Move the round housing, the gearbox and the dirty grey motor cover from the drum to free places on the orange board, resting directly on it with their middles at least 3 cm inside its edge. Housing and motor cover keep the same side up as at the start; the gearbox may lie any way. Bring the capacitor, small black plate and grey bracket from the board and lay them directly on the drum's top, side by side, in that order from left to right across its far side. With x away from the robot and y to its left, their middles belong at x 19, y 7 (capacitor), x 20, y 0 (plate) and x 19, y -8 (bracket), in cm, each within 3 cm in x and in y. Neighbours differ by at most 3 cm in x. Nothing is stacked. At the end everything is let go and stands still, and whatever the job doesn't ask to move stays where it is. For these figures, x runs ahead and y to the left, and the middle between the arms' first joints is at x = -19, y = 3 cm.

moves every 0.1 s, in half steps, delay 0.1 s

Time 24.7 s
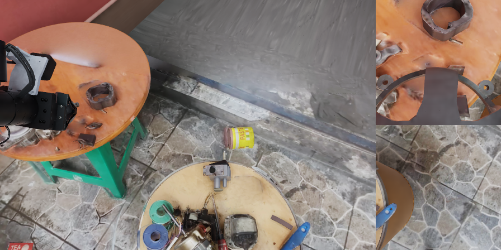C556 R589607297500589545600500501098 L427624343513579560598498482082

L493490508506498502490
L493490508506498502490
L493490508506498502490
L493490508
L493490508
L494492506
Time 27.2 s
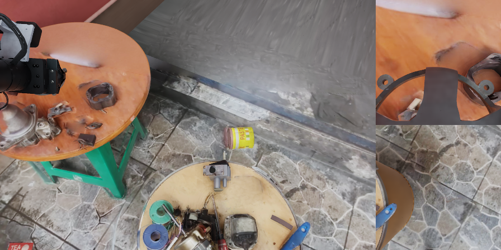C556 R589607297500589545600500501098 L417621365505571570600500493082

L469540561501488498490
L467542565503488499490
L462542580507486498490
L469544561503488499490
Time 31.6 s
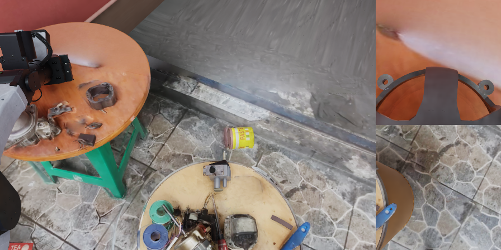C556 R589607297500589545600500501098 L403651398490561579599497514082

L502518501
L502516501
L500516500
L500516500497498501514
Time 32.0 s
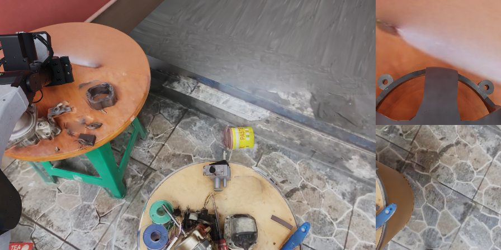C556 R589607297500589545600500501098 L403652398490561579599497515082

L500516500497498501510
L500516500498500499509
L500518500
L503520499
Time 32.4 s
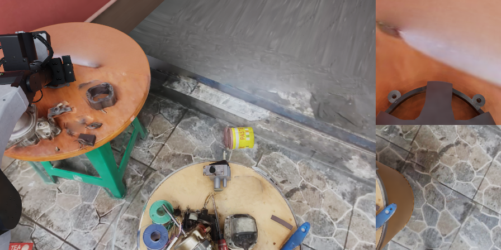C556 R589607297500589545600500501098 L402651398490560579599497515092

L505520497
L506496487
L505472479
L509436461494500500500
L512398445492502499500
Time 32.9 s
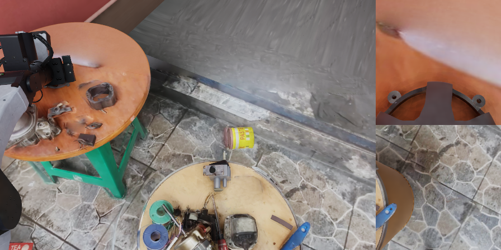C556 R589607297500589545600500501098 L402652398490561579599497515092

L525374413483506501500
L535370389472512501500
L542400381466514501500
L549434381460518501500
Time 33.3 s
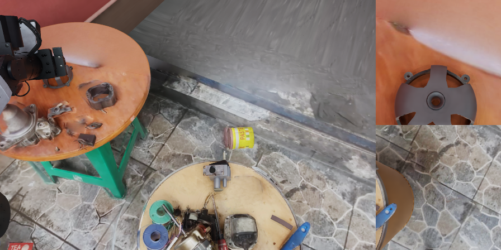C556 R589607297500589545600500501098 L404636388490566575599498514092

L553468381456520500500
L545490405462516500500
L544498401460516499500
L545492397462518500500
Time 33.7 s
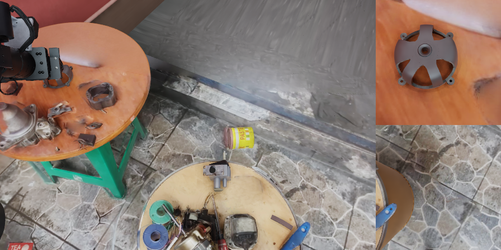C556 R589607297500589545600500501098 L408631376493577564600501509092

L547484393463518498500
L550488388465520499476
L549498386465520499476
L550512382461520497487
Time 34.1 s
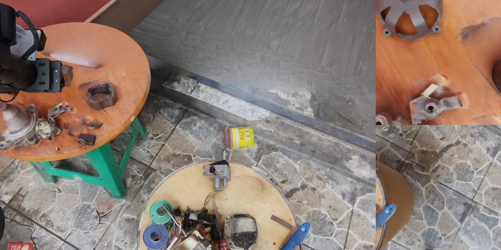C556 R589607297500589545600500501098 L413632364497586551600502503074

L539512410469516498500
L539522416469514498500
L537528415471514499500
L538528412471514499500
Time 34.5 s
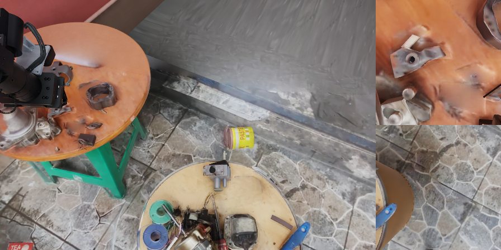C556 R589607297500589545600500501098 L418636354499592539600502497068

L536516419475514498500
L530502436482512498500
L527504450486510497500
L527508458488508498500
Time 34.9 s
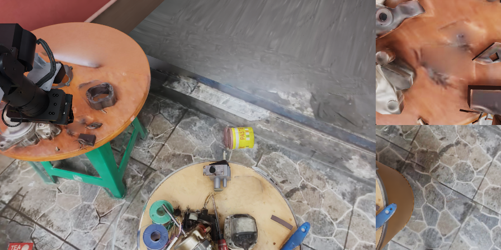C556 R589607297500589545600500501098 L421640346500596530600502493068

L527510463491506497500
L527504469494506498500
L524500472497504497500
L523496476
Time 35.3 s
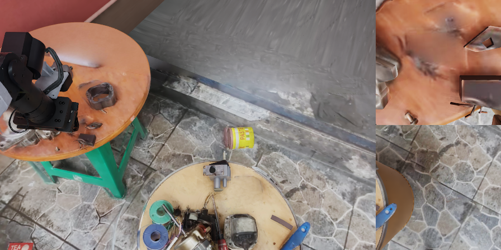C556 R589607297500589545600500501098 L424644344501597526600501491068

L520496477
L520496477
L517492476
L514488477
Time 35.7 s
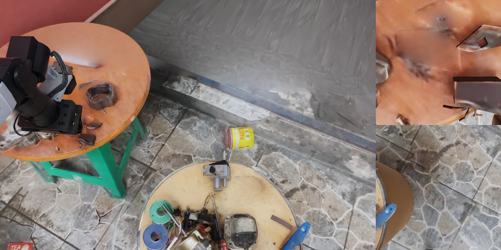C556 R589607297500589545600500501098 L425646344501596526600501490068

L512484477
L510486476
L510486476494502498500
L511486474494502498500
L511486474494502498500
L511486474494502498500
L511486474494502498500
L511486474494502498500
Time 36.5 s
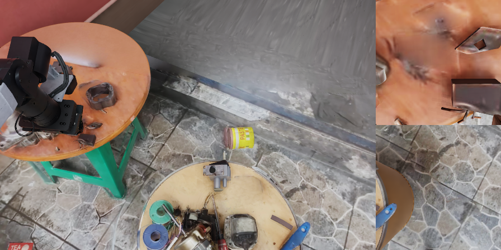C556 R589607297500589545600500501098 L425646344501596527600501490068

L510486476
L508490482
L504496489
L502504494
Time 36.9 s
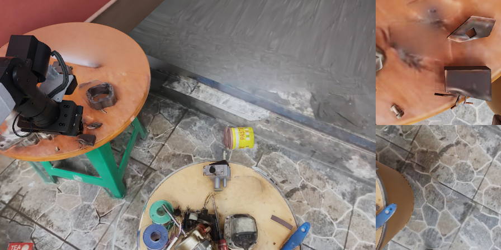C556 R589607297500589545600500501098 L427643341502597526599501489068

L501508496
L501508498
L500508500
L500508500
L500508500
L500508500
L500508500
L500506500
L500506500
L500506500
L500506500
L502512501
L506516502
L507518504
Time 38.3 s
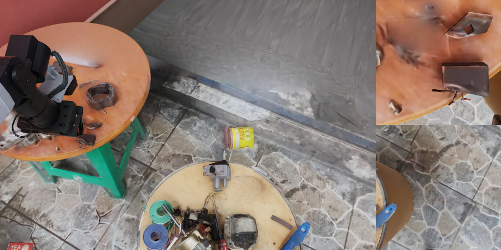C556 R589607297500589545600500501098 L427643341502597525599500489068

L512518508500498500500
L513520513
L511522512
L508526513
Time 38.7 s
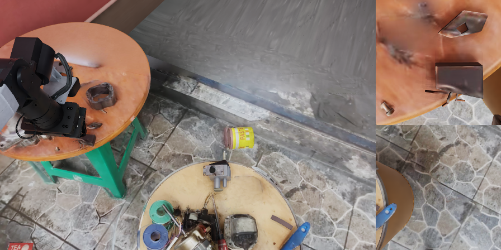C556 R589607297500589545600500501098 L429644341503597525599500490068

L508528513499496502500
L508530515
L509532516
L508536515
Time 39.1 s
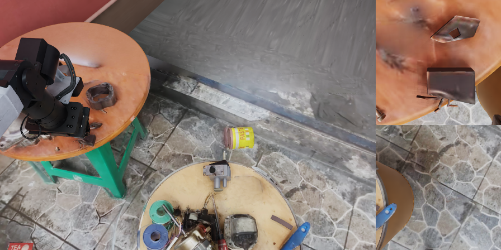C556 R589607297500589545600500501098 L430645341503597526600499491068

L506540515
L504544512497496503500
L504544512
L504542512
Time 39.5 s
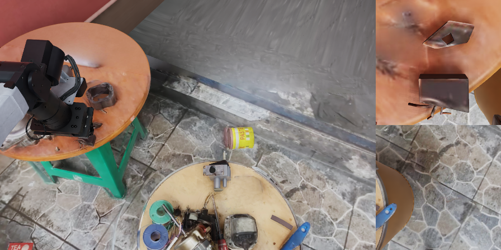C556 R589607297500589545600500501098 L432647342504597526600499491068

L501542515
L497544514
L496546513
L496546511
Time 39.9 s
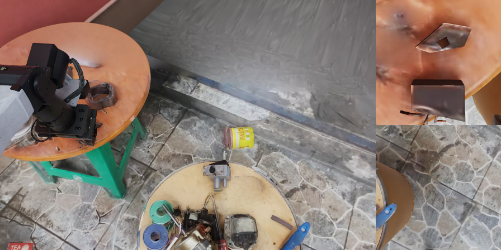C556 R589607297500589545600500501098 L433649343504597526600498492068

L496546511
L494544511
L496544511
L496544511
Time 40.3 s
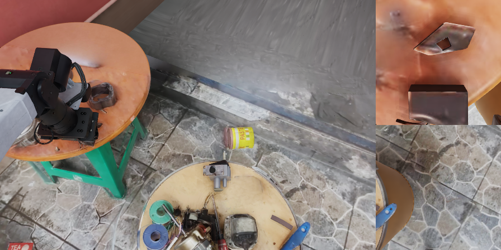C556 R589607297500589545600500501098 L433652343504597526600498492068

L494544511
L495544509
L495544509
L495544509
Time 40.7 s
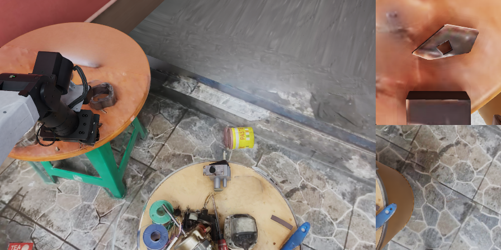C556 R589607297500589545600500501098 L433654343504597526600498492068

L496544507
L494544506
L494544504
L494542504
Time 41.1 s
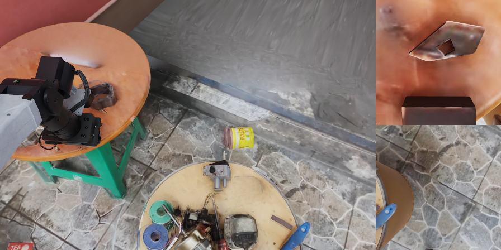C556 R589607297500589545600500501098 L433658343504597525600498492068

L494538504
L494538504
L500500500500500500500
hold
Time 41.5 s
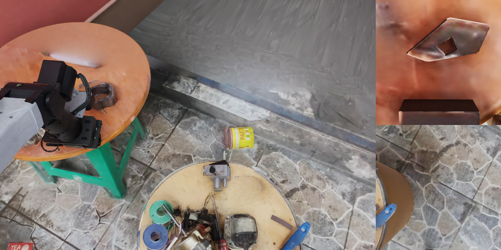C556 R589607297500589545600500501098 L433659343503597526600499492068

L500498500
hold
L499494502497500503500
L498490506496502505500
L497490514
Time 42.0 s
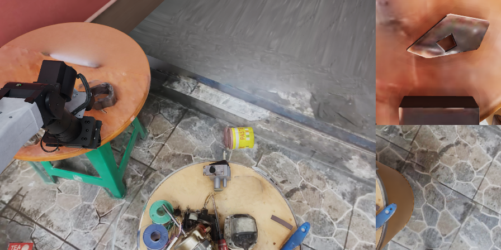C556 R589607297500589545600500501098 L433658342503597525600499492068

L497500520
L497516520495502503500
L496524513492502504500
L496524507494502504500
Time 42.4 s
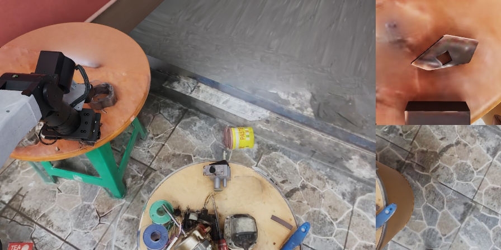C556 R589607297500589545600500501098 L433655345503596527600499492068

L496518505
L496516507
L496516507
L496516507
L496516507
L496516507
L496514507
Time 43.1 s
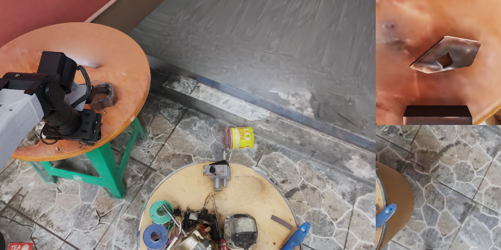C556 R589607297500589545600500501098 L433656345503597525600499492068

L496508505
L497502503
L497498503
hold
